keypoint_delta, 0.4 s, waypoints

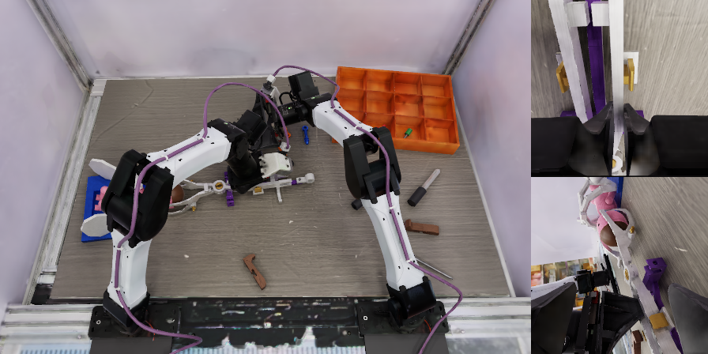R -59 869 611, -95 28 -12, 26 95 14, 88. L -70 922 488, 28 96 2, 14 -2 -99, 8. Camera 962, -1 87 49, 100 2 0

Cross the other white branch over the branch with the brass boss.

R502500501498497500501505502 L500498502498500510500499494
